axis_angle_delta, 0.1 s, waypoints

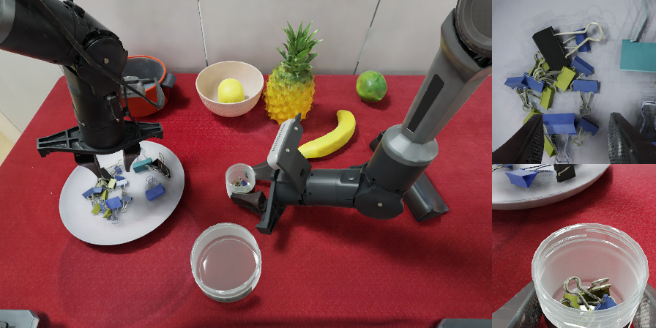R 266 -8 26, 30 85 -44, 94 -34 -1, 51. L 268 212 78, -1 24 -97, 41 -88 -22, 37. Camera -2 -22 458, 59 2 -81, 2 -100 -1

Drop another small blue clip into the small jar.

right position: 0.0 0.0 0.0; rotation: -0.14 -0.61 -0.78 0.6; gripper: 4.6
left position: 0.1 -0.2 -0.9; rotation: 0.17 -0.97 0.18 2.7; gripper: 3.1
